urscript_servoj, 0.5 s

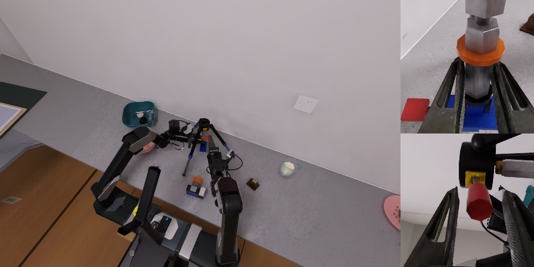R joints 31 108 -37 -82 1 89, 401 -81 275, 84 54 11, 8 8 -99, 34. L joints -24 136 -77 -54 -46 9, 468 -13 147, 30 -95 -9, -95 -30 0, 20. Camera -161 -277 1152, 54 24 -81, 41 -91 0
servoj([0.5493, 1.8766, -0.6437, -1.4362, 0.0108, 1.5495]) # right
rq_move(156) # right
servoj([-0.4241, 2.3790, -1.3414, -0.9414, -0.7951, 0.1542]) # left
rq_move(197) # left

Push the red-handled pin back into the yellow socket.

servoj([-0.4292, 2.3487, -1.3342, -0.9327, -0.7814, 0.1523]) # left
rq_move(255) # left
